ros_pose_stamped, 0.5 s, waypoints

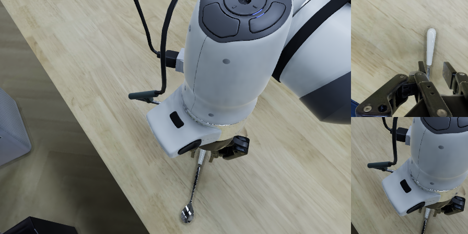R 639 -22 49, 0 0 -100, -54 84 0, 31. Camera 791 70 535, -30 -34 -89, -75 66 0
pose: {position: {x: 0.6387, y: -0.0222, z: 0.0488}, orientation: {x: 0.283, y: -0.959, z: 0.001, w: 0.001}}
gripper: {position: 0.0313}

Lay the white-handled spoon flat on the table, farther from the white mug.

pose: {position: {x: 0.6426, y: -0.0214, z: 0.0175}, orientation: {x: 0.280, y: -0.960, z: 0.000, w: 0.000}}
gripper: {position: 0.0320}
